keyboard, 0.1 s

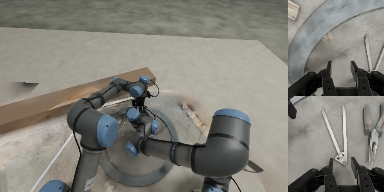R 5 918 474, 16 96 21, 79 0 -61, 37. L -24 905 624, -16 96 -25, 80 -2 -59, 40. Camera 977, 2 75 66, 100 -3 0

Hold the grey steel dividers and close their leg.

L> d10 f3 s5 x1
